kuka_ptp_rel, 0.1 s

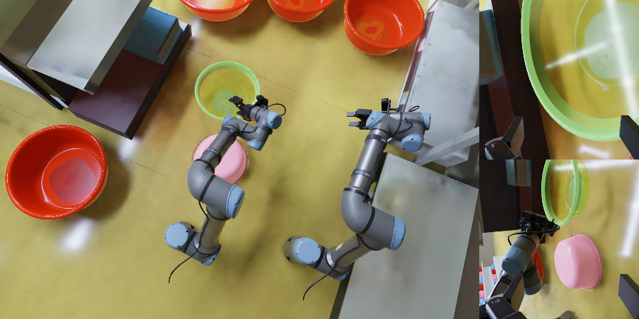R joints -109 -112 -68 -111 151 -24, 597 -409 410, 12 88 -47, -7 -46 -88, 87. L joints -111 -121 -88 -43 141 22, 685 122 219, 45 65 -61, -34 -50 -80, 87. Camera -17 72 1676, 27 -1 -96, 11 -99 4

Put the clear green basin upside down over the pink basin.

R: GRIP(87.6)
L: PTP_REL {A1 -2.90, A2 -3.02, A3 0.96, A4 1.88, A5 3.07, A6 -0.82}
